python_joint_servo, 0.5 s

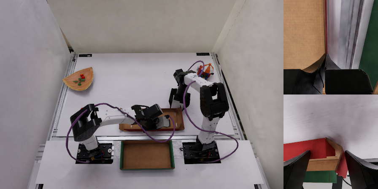R joints 15 110 76 -63 -7 31, 266 -195 21, -15 7 -99, -28 -96 -2, 74. L joints -68 96 60 -31 9 19, 120 -18 24, 1 -41 -91, -100 -3 1, 3. Camera -181 18 937, 51 1 -86, 0 -100 -1
right.servo_j([0.256, 1.923, 1.323, -1.100, -0.115, 0.544])
right.gripper.move(0.074)
left.servo_j([-1.184, 1.679, 1.043, -0.532, 0.158, 0.334])
left.gripper.move(0.003)

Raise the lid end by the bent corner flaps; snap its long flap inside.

right.servo_j([0.159, 1.854, 1.213, -0.956, -0.243, 0.432])
right.gripper.move(0.073)
left.servo_j([-1.182, 1.679, 1.046, -0.545, 0.162, 0.321])
left.gripper.move(0.000)
